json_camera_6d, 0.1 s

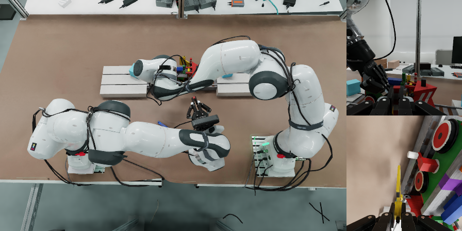R 40 -172 1143, 54 7 84, -26 -94 24, 12. L 106 -78 1035, -25 -90 36, 97 -24 7, 11. Camera 1157, -2 -36 -93
{"right": {"position": [0.040, -0.172, 1.143], "rotation": [-0.802, 0.348, 0.485, -0.258, -0.935, 0.243], "gripper": 0.012}, "left": {"position": [0.106, -0.078, 1.035], "rotation": [-0.022, -0.364, -0.931, 0.967, -0.244, 0.072], "gripper": 0.011}}

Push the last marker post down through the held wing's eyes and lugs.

{"right": {"position": [0.040, -0.171, 1.143], "rotation": [-0.802, 0.348, 0.485, -0.258, -0.935, 0.243], "gripper": 0.000}, "left": {"position": [0.107, -0.081, 1.054], "rotation": [-0.005, -0.387, -0.922, 0.965, -0.242, 0.096], "gripper": 0.000}}
